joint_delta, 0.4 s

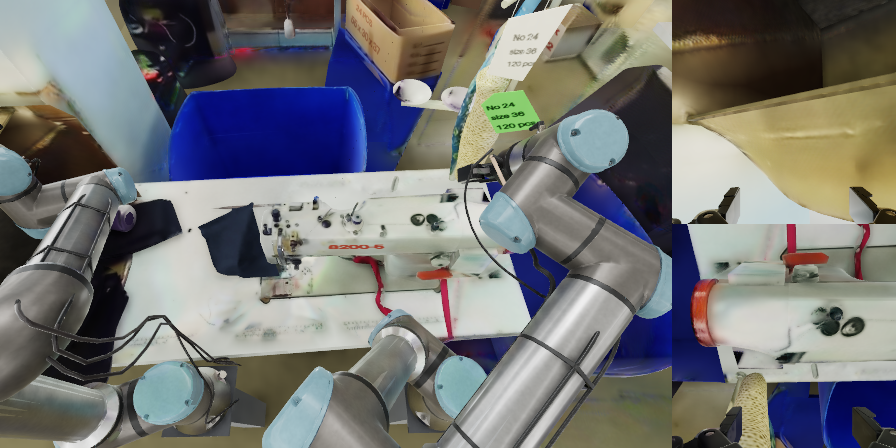R joints 46 -127 111 -96 -70 -41, 375 -352 883, 50 -1 -87, -2 100 -2, 88. L joints 110 -88 113 -191 -55 -9, 478 775 915, 55 81 -22, -82 57 0, 88. Camera -82 -25 1459, 52 -2 -86, -1 -100 2

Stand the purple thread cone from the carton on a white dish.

L536528477487464511500
